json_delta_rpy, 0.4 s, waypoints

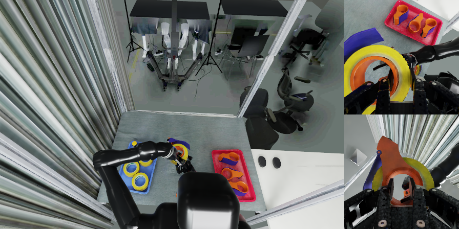R 384 41 316, 30 52 80, -83 56 -6, 31. L 348 23 366, 17 -51 -84, -86 -50 12, 33. Camera -67 69 1284, 62 3 -78, 6 -100 2

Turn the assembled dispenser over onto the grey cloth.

{"right": {"position": {"x": -35.8, "y": 24.2, "z": -11.4}, "rotation": {"roll": -0.3, "pitch": -0.5, "yaw": -2.6}, "grip": 0.64}, "left": {"position": {"x": 0.0, "y": 0.0, "z": -0.1}, "grip": 0.00}}
